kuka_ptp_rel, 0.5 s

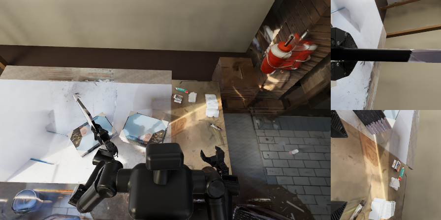R joints 54 -10 -26 -134 -13 18 29, 280 -330 266, 81 23 -55, 28 -96 1, 103. L joints 24 38 -4 -109 35 -6 57, 409 504 306, 73 66 -18, 65 -75 -12, 19. Camera -88 -1 1538, 47 -1 -88, 2 -100 2

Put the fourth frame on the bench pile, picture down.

L: PTP_REL {A1 -5.18, A2 -21.63, A3 4.71, A4 4.07, A5 30.59, A6 -28.60, A7 -28.34}
L: GRIP(0.0)
